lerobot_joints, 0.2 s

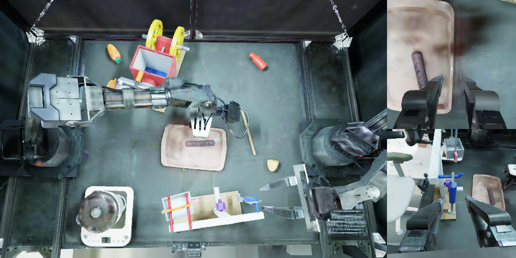R joints 52 -31 55 -78 42 97, -158 -171 220, -9 89 -44, 99 12 3, 38. L joints 12 33 -13 -4 70 16, 81 -8 61, -7 1 -100, 99 -7 -7, 23. Camera -122 33 850, 22 -4 -97, -1 -100 4
{"right_j1.pos": 52.3, "right_j2.pos": -31.4, "right_j3.pos": 55.2, "right_j4.pos": -77.7, "right_j5.pos": 42.1, "right_j6.pos": 96.9, "right_grip.pos": 60, "left_j1.pos": 11.5, "left_j2.pos": 33.4, "left_j3.pos": -13.0, "left_j4.pos": -4.2, "left_j5.pos": 70.5, "left_j6.pos": 15.8, "left_grip.pos": 36}

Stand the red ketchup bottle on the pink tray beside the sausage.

{"right_j1.pos": 52.5, "right_j2.pos": -35.6, "right_j3.pos": 56.8, "right_j4.pos": -71.9, "right_j5.pos": 43.5, "right_j6.pos": 92.4, "right_grip.pos": 61, "left_j1.pos": 12.9, "left_j2.pos": 31.2, "left_j3.pos": -14.7, "left_j4.pos": -2.9, "left_j5.pos": 72.5, "left_j6.pos": 12.2, "left_grip.pos": 45}
